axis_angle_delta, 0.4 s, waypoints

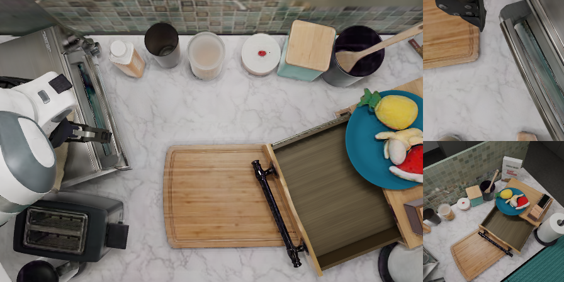R 551 296 318, 1 -13 -99, 14 98 -13, 87. Camera 503 34 1070, 5 1 -100, 0 -100 -1

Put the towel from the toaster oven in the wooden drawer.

position: 0.8 12.6 2.4; rotation: 0.80 0.01 -0.59 10.0
